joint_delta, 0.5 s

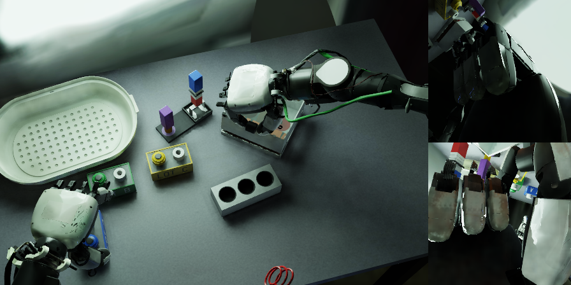R joints -19 -68 77 -109 18 33, 485 -105 83, -37 35 -86, -71 -70 2, 19, tips 42 95 67, 45 50 72, 24 75 5, 38 73 -10, 51 70 -25. L joints 82 -38 48 -9 -77 52, 369 231 124, -1 -71 -71, 87 -36 35, 82, tips 31 -122 78, 32 -15 82, 22 -73 12, 37 -72 -1, 51 -71 -14. Camera -18 164 1008, 46 -17 -87, -35 -94 0

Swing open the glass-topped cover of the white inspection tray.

R622507602354650627482t500500500 L348509623816747340462t503514499i503486499
